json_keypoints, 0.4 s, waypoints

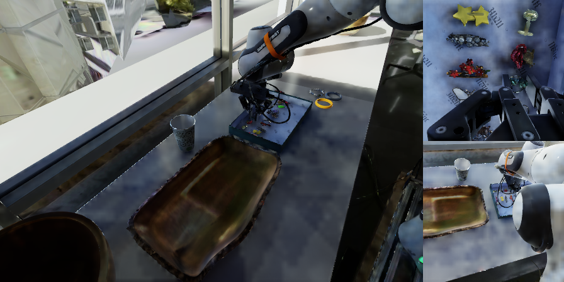R 635 -105 19, -3 1 -100, 98 18 -2, 24. Camera 203 568 574, 54 -53 -66, -72 -69 -4
{"arm": {"points": [638.0, -105.8, 139.4, 613.1, -109.0, 20.0, 656.8, -101.1, 19.0]}}

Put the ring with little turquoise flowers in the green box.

{"arm": {"points": [637.6, -105.7, 137.9, 628.1, -108.2, 17.9, 648.1, -104.5, 17.9]}}
